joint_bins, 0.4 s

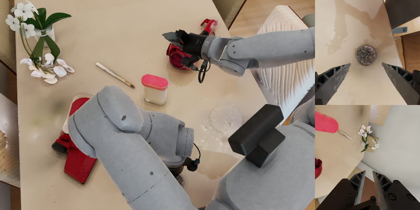R joints 12 -11 -32 -122 -29 30 8, 525 -225 311, 95 21 -24, 11 50 86, 17. L joints 158 91 -126 -116 -51 26 -21, 243 18 54, 0 0 -100, -64 77 0, 79. Camera -28 320 1106, 40 -37 -84, -67 -74 0

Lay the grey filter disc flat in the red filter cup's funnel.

128 128 128 128 128 128 128 53 133 131 129 131 128 129 131 246
